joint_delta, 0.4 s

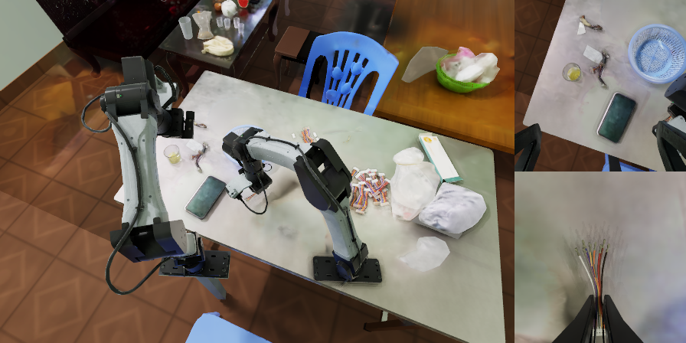R joints 49 122 93 -69 0 -79, 240 49 42, -8 -11 -99, 78 62 -13, 9. L joints 13 76 99 -85 5 12, 269 277 319, 48 2 -88, 1 -100 -2, 98. Camera -186 34 884, 51 2 -86, 4 -100 0

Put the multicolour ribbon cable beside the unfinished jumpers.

R377470583479490749491 L500500500500500500501
